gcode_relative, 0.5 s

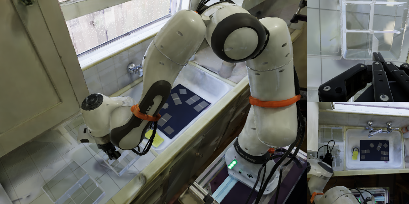R 373 428 98, -1 -1 -100, -99 -13 1, 1. Camera -49 565 868, 51 -46 -73, -67 -74 0

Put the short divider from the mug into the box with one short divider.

G91 G1 X-1.0 Y-0.3 Z-4.9 A0.0 B0.0 C0.0 S0.0
